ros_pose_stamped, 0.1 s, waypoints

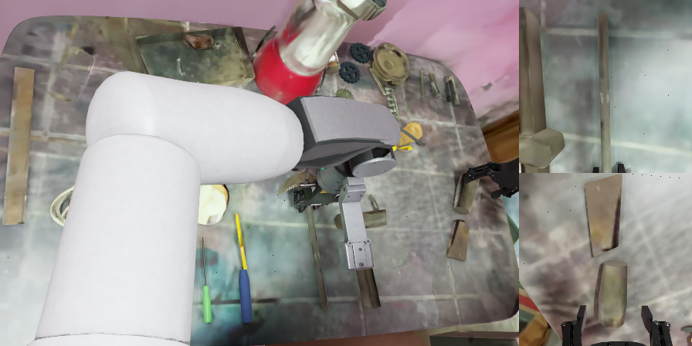R 342 -584 71, -5 -2 -100, 50 86 -4, 67. L 321 -171 21, -7 -16 -98, -2 99 -16, 23. Camera 150 200 703, 31 -36 -88, -12 -93 34
right_pose: {position: {x: 0.3417, y: -0.5844, z: 0.0713}, orientation: {x: -0.260, y: -0.965, z: 0.017, w: 0.021}}
right_gripper: {position: 0.0672}
left_pose: {position: {x: 0.3209, y: -0.1711, z: 0.0215}, orientation: {x: 0.009, y: -0.996, z: 0.081, w: 0.034}}
left_gripper: {position: 0.0230}

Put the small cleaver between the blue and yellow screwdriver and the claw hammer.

right_pose: {position: {x: 0.3376, y: -0.5837, z: 0.0442}, orientation: {x: -0.260, y: -0.965, z: 0.019, w: 0.025}}
right_gripper: {position: 0.0571}
left_pose: {position: {x: 0.3246, y: -0.1586, z: 0.0610}, orientation: {x: 0.007, y: -0.996, z: 0.088, w: 0.035}}
left_gripper: {position: 0.0282}
